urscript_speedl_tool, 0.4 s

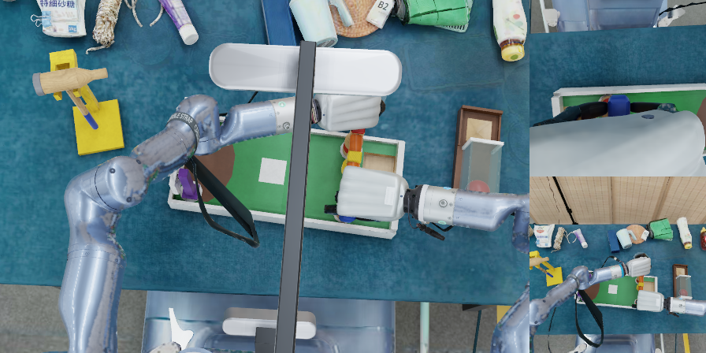R 145 1109 258, -21 97 -15, -97 -19 14, 25, tips -6 97 114, -23 116 144, -25 79 89, -39 79 74, -58 82 68. L 164 1077 466, 22 85 47, 98 -18 -13, 26, tips 3 96 120, 24 118 144, 24 77 86, 39 75 74, 56 75 66. Camera 1244, 0 96 28, 100 0 0

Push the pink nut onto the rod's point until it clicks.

speedl(in_tool([0.000, 0.000, 0.000, 0.00, 0.00, 0.00]), a=5) # right
rq_move(255) # right
set_thumb([0.000, 0.000, 0.000]) # right
set_index([0.000, 0.000, 0.000]) # right
set_middle([0.000, 0.000, 0.000]) # right
set_ring([0.000, 0.000, 0.000]) # right
set_little([0.000, 0.000, 0.000]) # right
speedl(in_tool([-0.038, 0.001, 0.065, -0.02, -0.03, 0.01]), a=5) # left
rq_move(255) # left
set_thumb([0.000, 0.000, 0.000]) # left
set_index([0.000, 0.000, 0.000]) # left
set_middle([0.000, 0.000, 0.000]) # left
set_ring([0.000, 0.000, 0.000]) # left
set_little([0.000, 0.000, 0.000]) # left
